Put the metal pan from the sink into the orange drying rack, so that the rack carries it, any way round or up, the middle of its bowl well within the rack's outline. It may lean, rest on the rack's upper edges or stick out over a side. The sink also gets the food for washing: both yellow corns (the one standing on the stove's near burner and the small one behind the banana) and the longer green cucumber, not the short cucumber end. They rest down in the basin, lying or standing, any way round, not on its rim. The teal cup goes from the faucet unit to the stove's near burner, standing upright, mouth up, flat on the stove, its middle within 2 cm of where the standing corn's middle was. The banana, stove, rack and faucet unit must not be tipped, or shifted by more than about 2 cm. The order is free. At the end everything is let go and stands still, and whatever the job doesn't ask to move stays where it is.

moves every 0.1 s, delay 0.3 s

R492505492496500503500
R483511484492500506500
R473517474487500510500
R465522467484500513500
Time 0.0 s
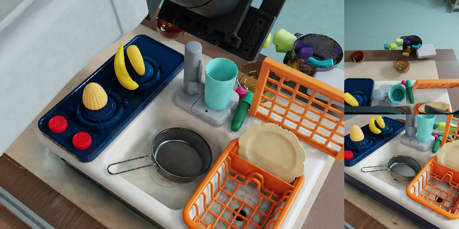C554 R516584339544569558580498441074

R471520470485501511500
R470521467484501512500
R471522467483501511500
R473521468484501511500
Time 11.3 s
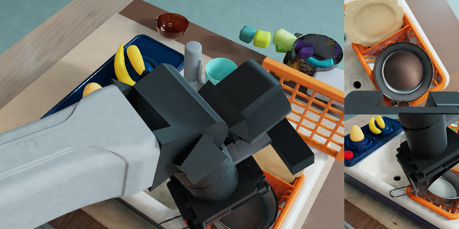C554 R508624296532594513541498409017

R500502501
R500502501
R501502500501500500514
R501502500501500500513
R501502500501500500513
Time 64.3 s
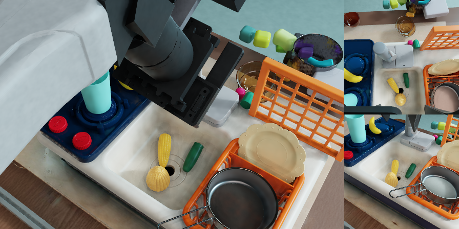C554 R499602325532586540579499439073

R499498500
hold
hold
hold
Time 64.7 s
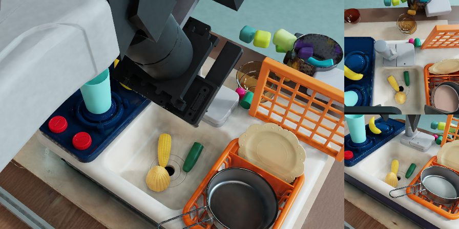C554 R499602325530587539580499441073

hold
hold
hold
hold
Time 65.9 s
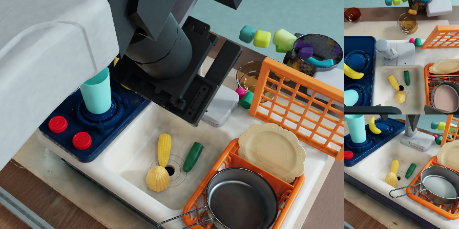C554 R499602325529587539581499441073

done
